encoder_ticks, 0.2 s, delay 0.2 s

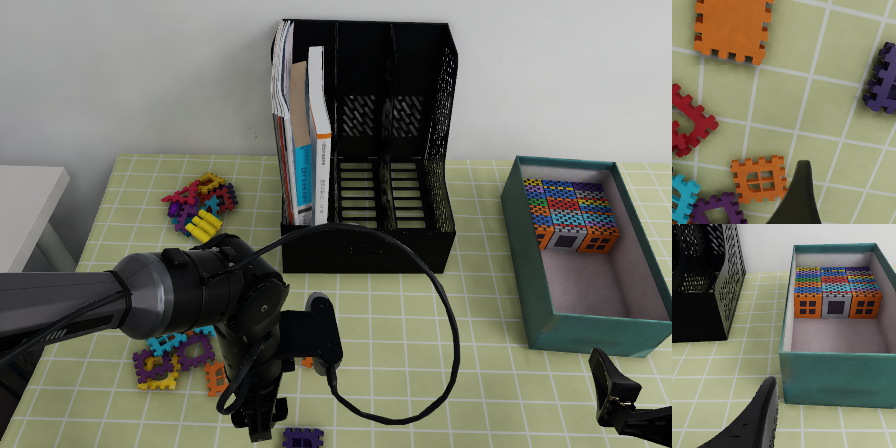R joints 1 -1 0 0 26 3, 169 -293 151, 93 2 -36, 1 -100 -5, 100. L joints -49 90 -47 -3 53 33, 162 112 71, -4 1 -100, -98 -19 4, 56. Camera -55 34 629, 65 -1 -76, 1 -100 1
2063,2036,2053,2053,2345,2082,100,1494,3076,1512,2018,2649,2424,56

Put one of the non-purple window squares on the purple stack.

2063,2036,2053,2053,2345,2082,100,1702,3064,1497,2007,2704,2516,56
